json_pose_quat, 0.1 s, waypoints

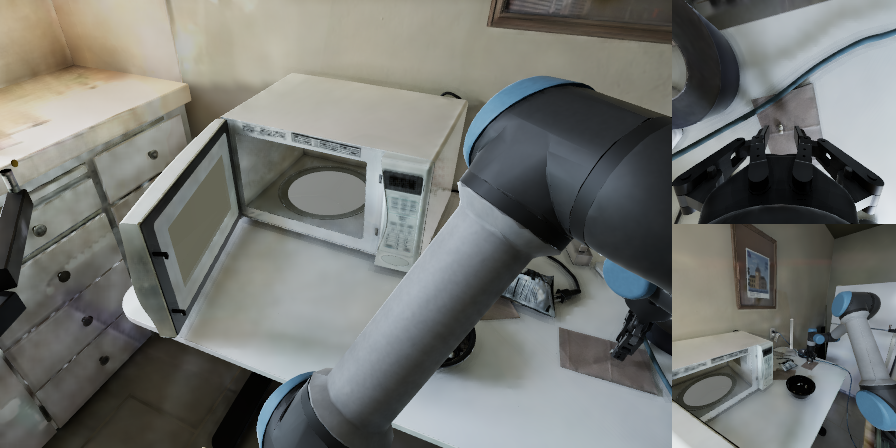R 568 -347 36, 0 0 -100, -96 30 1, 40. Camera -129 -6 728, 75 28 -60, 35 -94 1
{"arm": {"position": [0.568, -0.347, 0.036], "rotation": [0.001, 0.594, -0.805, -0.003], "gripper": 0.040}}

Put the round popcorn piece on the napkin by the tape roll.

{"arm": {"position": [0.565, -0.331, 0.076], "rotation": [0.001, 0.595, -0.803, 0.000]}}
